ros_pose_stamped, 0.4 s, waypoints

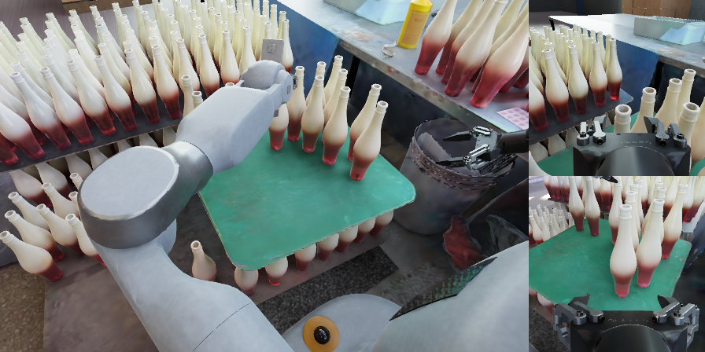R 304 -444 207, 75 32 -58, 39 -92 0, 102. L 717 -237 281, 64 -62 -44, -69 -72 0, 59. Camera 107 237 705, 56 -38 -74, -56 -83 0
right_pose: {position: {x: 0.3041, y: -0.4440, z: 0.2068}, orientation: {x: -0.869, y: -0.178, z: -0.451, w: 0.094}}
right_gripper: {position: 0.1018}
left_pose: {position: {x: 0.7175, y: -0.2367, z: 0.2811}, orientation: {x: 0.787, y: -0.317, z: 0.490, w: 0.199}}
left_gripper: {position: 0.0590}

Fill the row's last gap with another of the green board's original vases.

left_pose: {position: {x: 0.7307, y: -0.2453, z: 0.2690}, orientation: {x: 0.787, y: -0.317, z: 0.490, w: 0.199}}
left_gripper: {position: 0.0597}
